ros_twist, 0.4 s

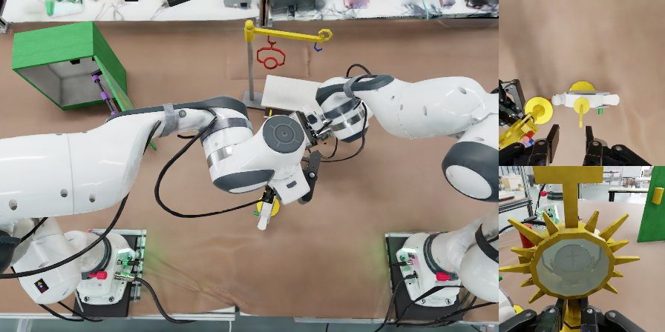R 307 -7 113, -33 87 -37, 93 36 0, 17. L 173 -15 257, 2 -1 -100, -96 27 -2, 30. Camera -38 26 1051, 32 2 -95, 0 -100 -2

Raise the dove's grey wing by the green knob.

right_twist: {linear: {x: 0.000, y: 0.000, z: 0.000}, angular: {x: 0.00, y: 0.00, z: 0.00}}
right_gripper: {position: 0.000}
left_twist: {linear: {x: 0.000, y: 0.001, z: -0.031}, angular: {x: 0.01, y: 0.00, z: 0.00}}
left_gripper: {position: 0.030}
